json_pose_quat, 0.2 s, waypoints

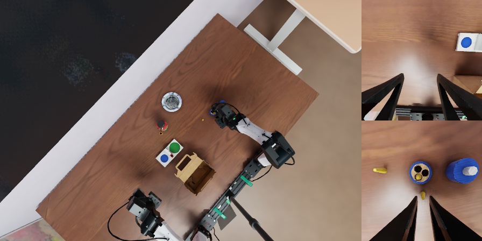R 325 -295 31, 29 -4 -96, -13 -99 0, 24. L 328 284 183, 25 1 -97, -1 -100 -1, 61. Camera 358 -5 1345, 10 -9 -99, -75 -66 -1
{"right": {"position": [0.325, -0.295, 0.031], "rotation": [0.011, 0.987, -0.066, 0.147], "gripper": 0.024}, "left": {"position": [0.328, 0.284, 0.183], "rotation": [0.006, -0.992, 0.006, -0.125], "gripper": 0.061}}

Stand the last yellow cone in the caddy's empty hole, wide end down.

{"right": {"position": [0.323, -0.297, 0.028], "rotation": [0.011, 0.987, -0.066, 0.149], "gripper": 0.011}, "left": {"position": [0.327, 0.283, 0.182], "rotation": [0.002, -0.993, 0.006, -0.122]}}
